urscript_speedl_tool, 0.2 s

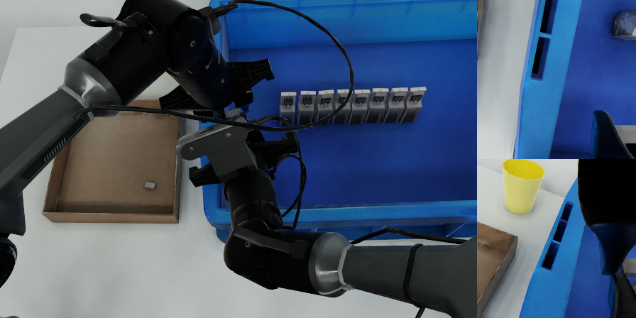R -35 543 326, -11 34 93, 94 -26 21, 15. L -43 527 346, 20 95 22, 95 -25 19, 27. Camera 715, -6 89 45, 100 6 0

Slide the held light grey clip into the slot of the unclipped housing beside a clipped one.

speedl(in_tool([-0.045, 0.017, -0.045, -0.02, -0.08, 0.08]), a=5) # right
rq_move(224) # right
speedl(in_tool([0.080, -0.061, -0.007, 0.02, -0.05, 0.05]), a=5) # left
rq_move(185) # left
